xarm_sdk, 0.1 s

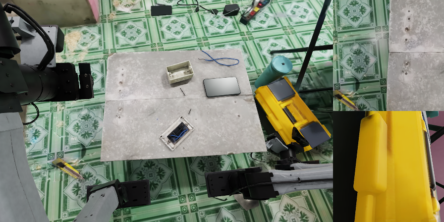R 157 -503 -103, 86 -37 -36, 21 -39 90, 98. L 277 249 298, 46 0 -89, -2 -100 -1, 98. Camera 79 64 668, 29 -7 -95, -10 -99 4
right.set_servo_cartesian([156.8, -503.2, -102.5, 111.9, -14.7, 60.8])
right.set_gripper_position(849)
left.set_servo_cartesian([276.7, 249.5, 297.5, -179.2, -27.6, -1.3])
left.set_gripper_position(850)

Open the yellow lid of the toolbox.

right.set_servo_cartesian([159.5, -506.1, -102.4, 110.9, -14.7, 61.9])
right.set_gripper_position(850)
left.set_servo_cartesian([276.7, 249.5, 297.7, -179.2, -27.7, -1.3])
